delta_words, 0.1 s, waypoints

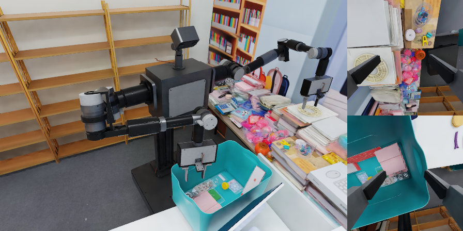R 88 706 577, -2 99 -16, -97 -6 -23, 65. L 767 618 1003, 3 100 -9, -95 0 -32, 82. Base. Camera 997, 0 56 83, 100 0 0

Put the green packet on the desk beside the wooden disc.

R right 45 away 36 tipaway 3 ccw 9 tipleft 1 close 1 L right 0 tipaway 0 open 1 B500500500
